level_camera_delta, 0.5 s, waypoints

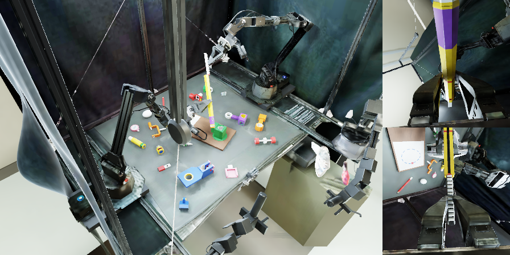R 84 683 1103, -59 65 -48, -16 -68 -72, 7. L 81 811 979, 91 -38 18, 14 68 72, 22. Camera 1017, 0 71 71, 100 0 0

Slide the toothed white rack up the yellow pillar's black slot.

R500498500500500500493 L500500501501500500478
